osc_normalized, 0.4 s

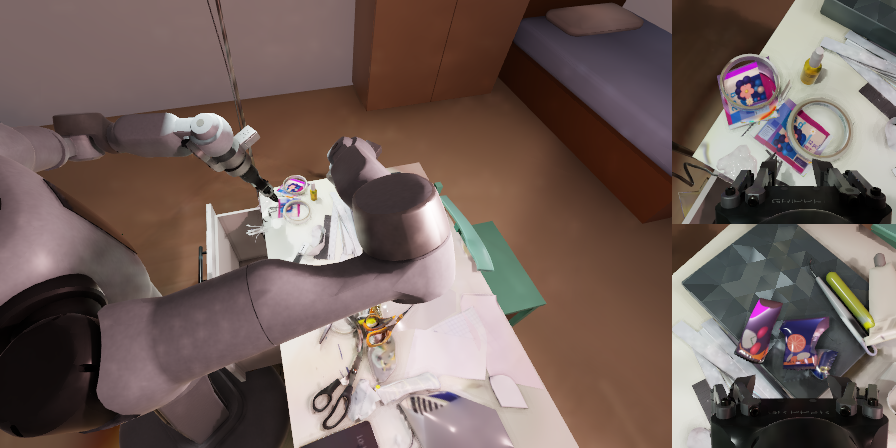R 605 -123 523, 34 5 -94, 14 -99 0, 73. L 478 141 490, 35 -12 -93, -10 -99 9, 37. Camera 116 -453 1260, 44 40 -81, 67 -74 0

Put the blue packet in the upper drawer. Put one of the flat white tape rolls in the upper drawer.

[0.151, -0.065, -0.022, -0.012, -0.004, -0.080, -0.43, 0.134, -0.036, -0.027, 0.111, 0.012, -0.106, 0.26]
